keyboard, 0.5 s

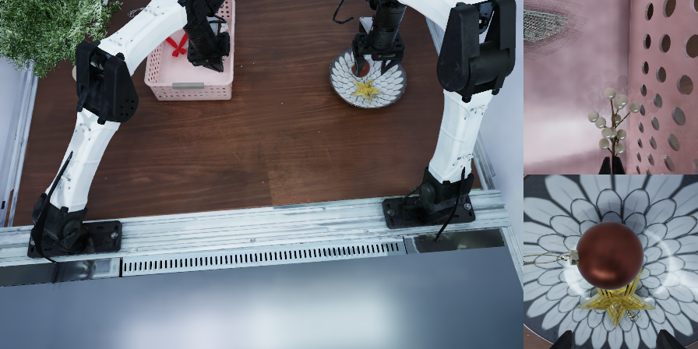R 259 765 604, -2 99 -13, 99 3 10, 57. L -118 796 640, 24 97 4, 97 -24 -2, 2. Camera 843, -1 92 39, 100 1 0

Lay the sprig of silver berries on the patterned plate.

R> x1 L> f1 s1 x2
